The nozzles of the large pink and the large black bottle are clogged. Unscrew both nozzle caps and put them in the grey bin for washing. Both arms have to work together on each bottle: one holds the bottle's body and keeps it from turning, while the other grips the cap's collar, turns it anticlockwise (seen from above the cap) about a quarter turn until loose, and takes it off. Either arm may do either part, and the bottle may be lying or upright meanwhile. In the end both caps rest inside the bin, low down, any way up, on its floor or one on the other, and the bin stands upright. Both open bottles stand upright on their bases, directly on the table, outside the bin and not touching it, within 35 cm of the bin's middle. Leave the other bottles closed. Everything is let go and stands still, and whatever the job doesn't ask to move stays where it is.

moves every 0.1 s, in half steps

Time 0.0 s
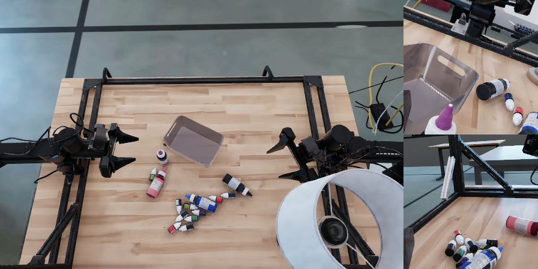C566 R548708315405496468468506594080 L442714331600509502505467406080

R494508498515502495477 L503492503504498506500
R489514496530502490477 L507484509511498511500
R486516497539502488486 L509478510513498511500
R486518497538500485500 L509480510512498513500
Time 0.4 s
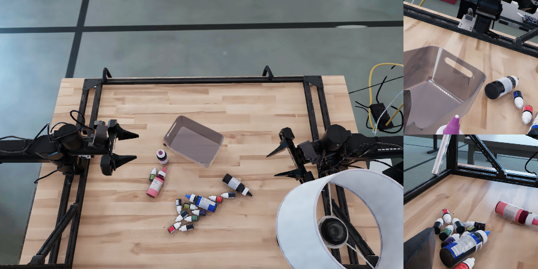C566 R547710315405508469468490594058 L444711333599515504508473404080

R486520497537498487500 L510482508511498515500
R486520499537498487500 L512482513514498514500
R486516497537496487500 L515484512514498514500
R487516495537494487500 L513484511512500513500
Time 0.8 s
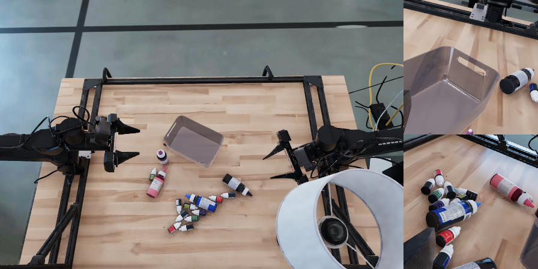C566 R544714314408525471464469588058 L446707335597524507512483402080

R486516497537492487500 L513484510510500513500
R486518497537492487500 L514486514509498514500
R486516497537490489500 L517486511511500515500
R489516496535488488500 L516486513512500513500
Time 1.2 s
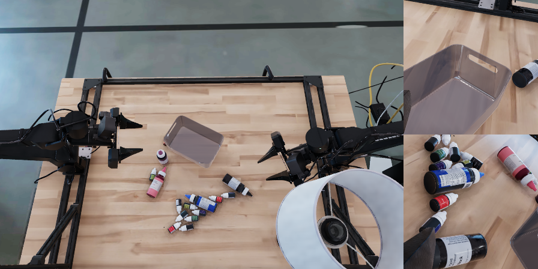C566 R542718314413542473454452575058 L449704337594533509513491401080

R489516496536488486500 L517490511510500513500
R488516497536486486500 L517490511509500514500
R488516497535484488500 L518488514509500514500
R489516496535484488500 L518490514510502513500
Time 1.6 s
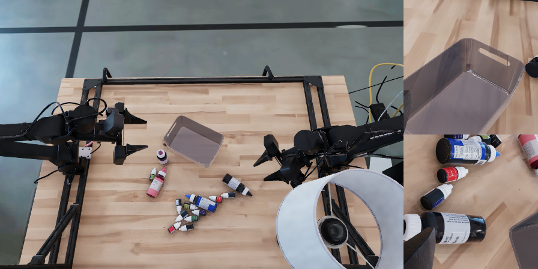C566 R540721313420555476442441556058 L453702340590542512514499401080

R489516496533484487500 L520492514510502513500
R488516497533482487500 L520492514510500513500
R490516498533480487500 L518494514507500514500
R491516496531480487500 L518494514507502514500
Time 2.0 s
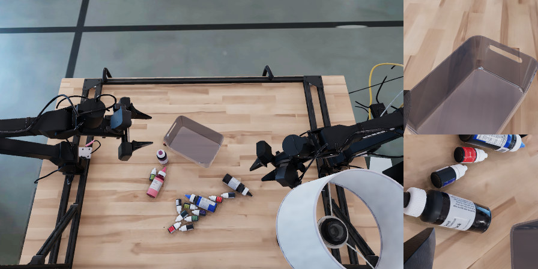C566 R538724313429567480430436533058 L456700342586549514512506401080

R489514496531480487500 L519494516508502512500
R489514496531478487500 L520496514508502512500
R488514497531476487500 L520496514507502514500
R490514498529476486500 L519498516507502514500
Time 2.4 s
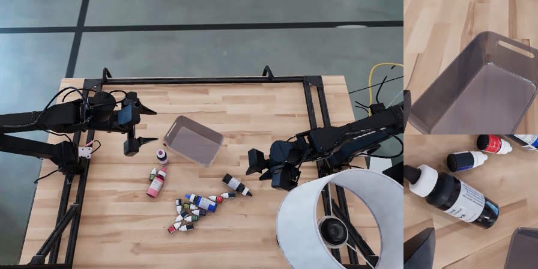C566 R535727312439577484421439508058 L460699345582555515510512401080

R491514496527476485500 L519500516507502514500
R491514496527476485500 L520502514506502511500
R491516496527474485500 L520500514506504511500
R491514496527472485500 L519502516506504513500
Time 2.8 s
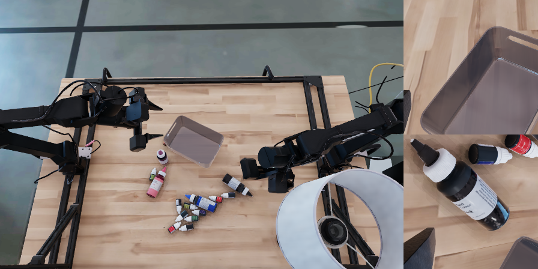C566 R534729312450586490416449484058 L464699348578561516507517402080

R491514496525472486500 L519502516506502513500
R491512496525472486500 L520504514506502513500
R490514498525472486500 L519504518506502511500
R491514496523472485500 L517504516506504511500
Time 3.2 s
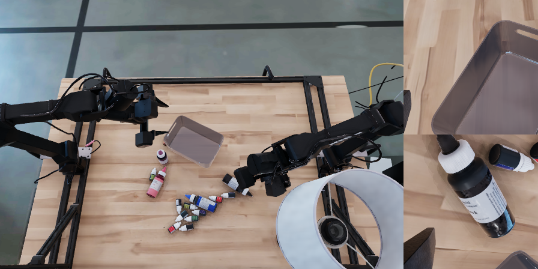C566 R532732311460592495417462459058 L468699351573566516503521402080

R494510498514484491500 L511504511503502508500
R495508496513484490500 L510504508503502508500
R494508500514482491500 L511506511503502508500
R494506500514480491500 L511504511503502508500
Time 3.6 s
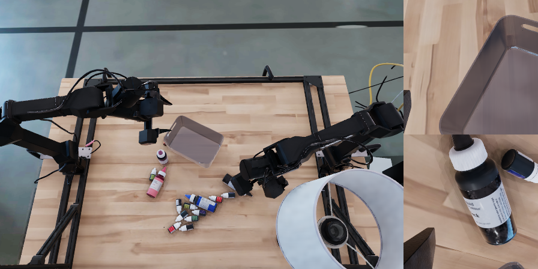C566 R531733311467594499421472446058 L470700353570570517500523403080

R496508499513482490500 L511504511503502508500
R494508498511484489500 L511504511502502507500
R494508498510486491500 L509506510502502505500
R496506499509486493500 L508506507502502505500
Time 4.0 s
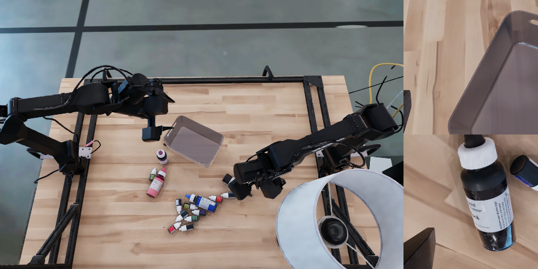C566 R530735311473596503426481436058 L472701355567572517498525403080

R496506499509486493500 L508504507502502505500
R496506499509488493500 L506502507
R496506499507488492500 L506504507502502505500
R496504499507488494500 L507506505502502507500
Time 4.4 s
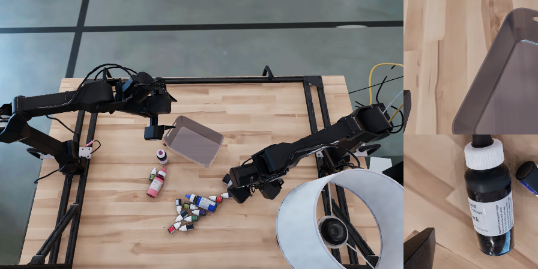C566 R529736310477597506431488429058 L474701356565574517496526403080

R496506500507488494500 L508504507
R498504499506492496500 L504506506
R498504499506492496500 L505502504501502503500
R498504499507490494500 L505502504502502505500
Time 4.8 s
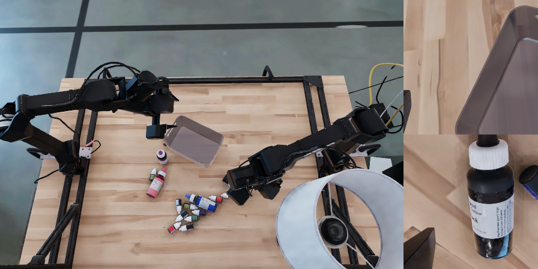C566 R528737310480598508435493424058 L475701357564575517495526404080

R496504499507488492500 L506506507502502505500
R496506499507488492500 L505506509502502505500
R496506499507488492500 L506506507
R498504499504492495500 L504504506
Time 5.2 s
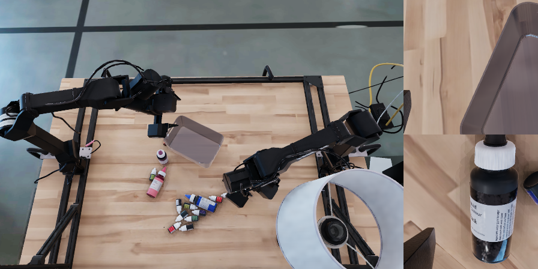C566 R528737310484598511441500419058 L476702358562576517493527404080

L501504503
hold
hold
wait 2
R488522504
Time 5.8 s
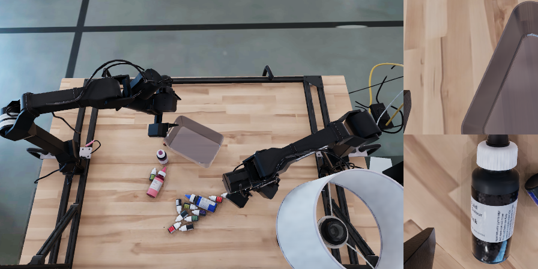C566 R527738310485598511442500418058 L476702359562576517493527404080

R463566513
R447602524499502502500
R459588522
R483542510
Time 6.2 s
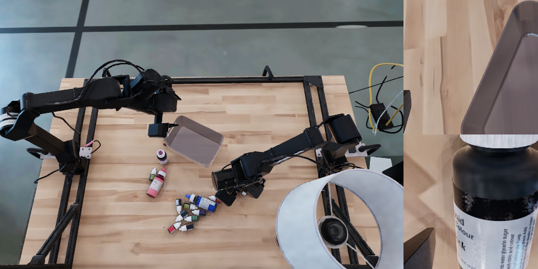C566 R519754314483598511441499419058 L476702359562577517493527404080

R497508503
hold
hold
hold
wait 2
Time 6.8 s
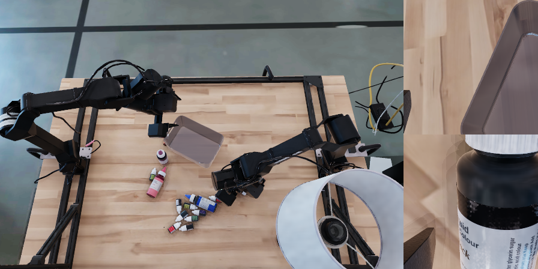C566 R520754314484598511442499419058 L476703359562577517493527404080

R499500497499500502460
R500500500501500503460
R499500502502500501460
R500498500500500500466
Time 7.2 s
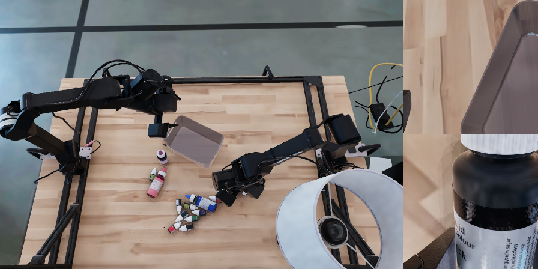C566 R520754314483598511442499419035 L476703359562577517493527404080

R500500500500500500466
R500500500500500500466
R499492508496508500490
R499484519492516503490
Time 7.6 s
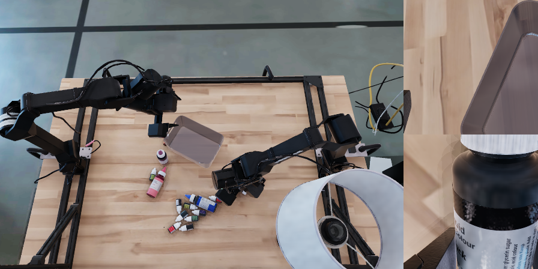C566 R520754315483598510440498420035 L476703359562577517493527404080

R499478525490522503490
R501488513495514502490
R500488511495512502490
R500484517492518503490
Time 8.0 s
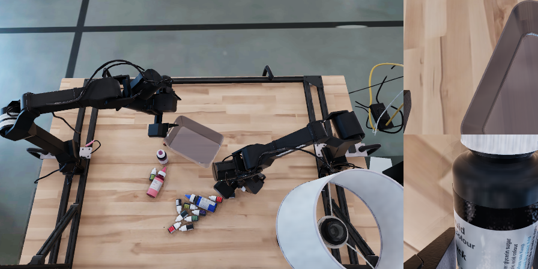C566 R520751318483598508431493428035 L476703359562577517493527404080

R499478523490522504490
R500486515493514502490
R501488513493512502490
R502482518492518503490
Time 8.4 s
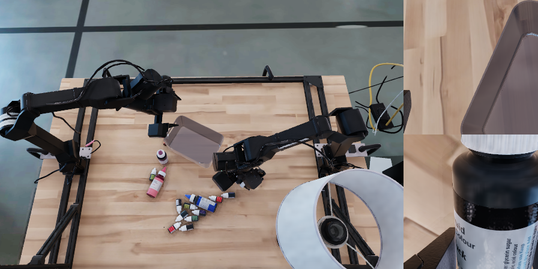C566 R520748322481598504424488437035 L476703359562577517493527404080

R502478522492522503490
R501486513495514502490
R501488513493512502490
R502484518492516503490
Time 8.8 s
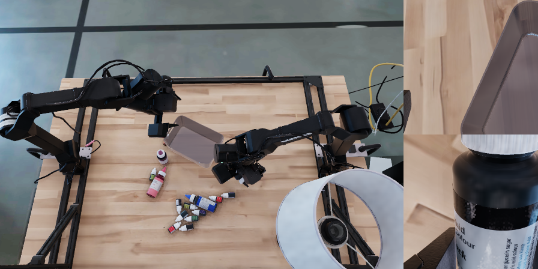C566 R520745325480598502417484446035 L476703359562577517493527404080

R504480523490522503490
R503486514495516502490
R503486514495514502490
R504484517492516503490
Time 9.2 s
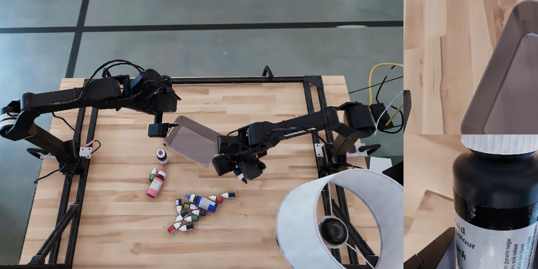C566 R521741329479598500412481457035 L476703359562577517493527404080

R506480522490520504490
R504488512493514502490
R500496504
R500498500
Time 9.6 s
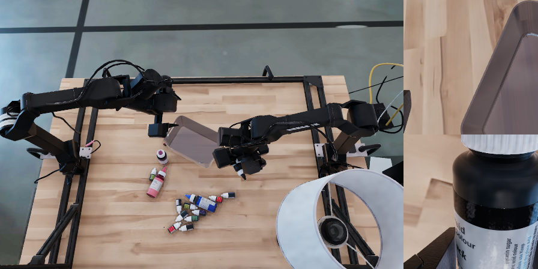C566 R522739331477597498409478465035 L476703359562577517493527404080

hold
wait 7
R502492512495510502490
R512470535485532505490
R522446558473558509490
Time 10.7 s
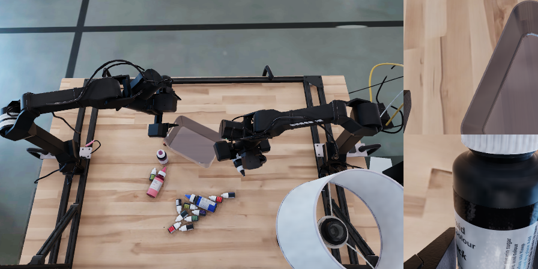C566 R523735335475597495405474481035 L476703359562577517493527404080

R532432566467570513490
R537438560468566511490
R526458538477544508490
R511484515490518504490
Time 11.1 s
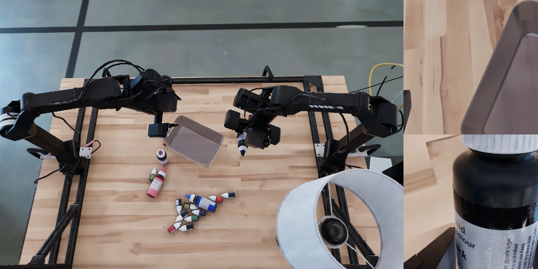C566 R528725345466593490408468523035 L476703359562577517493527404080

R504498501
hold
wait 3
R495498502500504500490
R485498505496510500490
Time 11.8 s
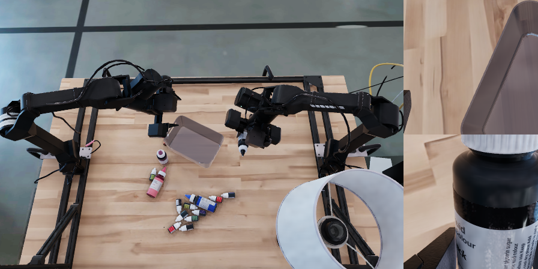C566 R528725345465593490409468525035 L476703359562577517493527404080

R470494510490520504490
R455492515484530507490
R446492517480538507490
R435492522476542507490
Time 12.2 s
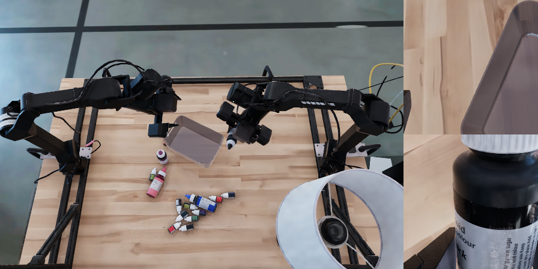C566 R519724348459590489418469547035 L476703359562577517493527404080

R429490526471546508490
R428492529468548509490
R428492529467550508490
R429496532465548508490
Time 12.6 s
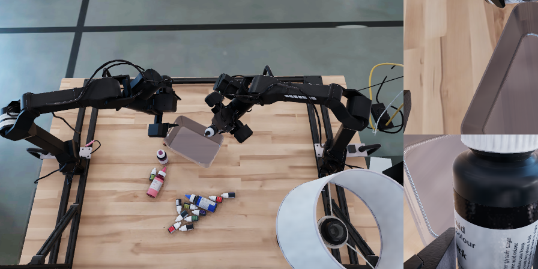C566 R505723354450586486441478578035 L476703359562577517493527404080

R432496531467544508490
R438498531469540507490
R447498526472534506490
R456500523475528503490
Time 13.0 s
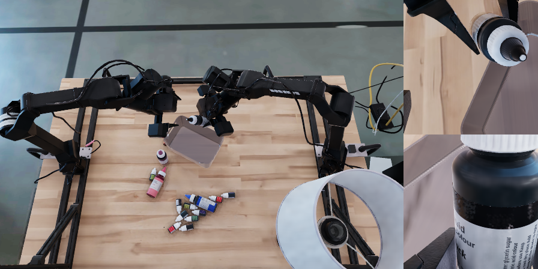C566 R493723360443581484466494594035 L476703359562577517493527404080

R467502517481522503490
R480502512488514502490
R492502503496504500490
hold
